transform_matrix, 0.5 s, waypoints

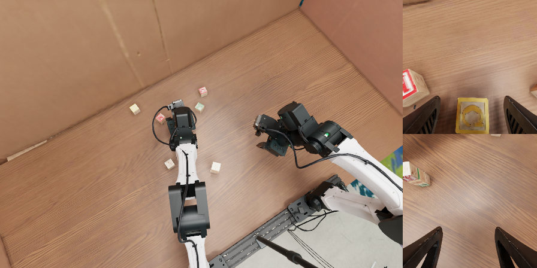R 279 -174 182, 41 28 -87, 56 -83 0, 56. L 560 10 31, 69 -17 -71, -25 -97 0, 64. Camera 199 127 958, 26 -16 -95, -53 -85 0
right matrix: 0.721 0.562 0.405 0.279 0.490 -0.827 0.276 -0.174 0.490 0.000 -0.872 0.182; gripper: 0.056
left matrix: 0.685 -0.246 0.686 0.560 -0.173 -0.969 -0.174 0.010 0.708 0.000 -0.706 0.031; gripper: 0.064

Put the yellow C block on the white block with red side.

right matrix: 0.721 0.562 0.405 0.279 0.491 -0.827 0.275 -0.174 0.490 0.001 -0.872 0.182
left matrix: 0.697 -0.263 0.668 0.553 -0.190 -0.965 -0.182 0.013 0.692 0.000 -0.722 0.018
